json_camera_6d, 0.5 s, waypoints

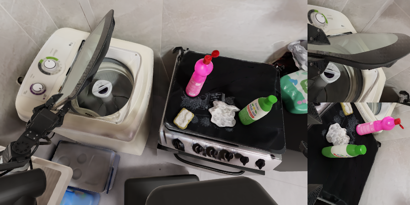R 494 95 512, -32 -43 84, 92 -36 17, 108. L -350 -12 630, 11 -62 78, 70 60 38, 28. Camera 735, 0 -40 -92
{"right": {"position": [0.494, 0.095, 0.512], "rotation": [-0.233, -0.828, -0.511, 0.917, -0.361, 0.167], "gripper": 0.108}, "left": {"position": [-0.350, -0.012, 0.630], "rotation": [0.704, -0.504, -0.501, 0.702, 0.599, 0.385], "gripper": 0.028}}

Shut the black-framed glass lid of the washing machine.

{"right": {"position": [0.494, 0.095, 0.512], "rotation": [-0.233, -0.828, -0.511, 0.917, -0.361, 0.167], "gripper": 0.108}, "left": {"position": [-0.325, -0.004, 0.639], "rotation": [0.782, -0.442, -0.440, 0.616, 0.660, 0.430], "gripper": 0.028}}
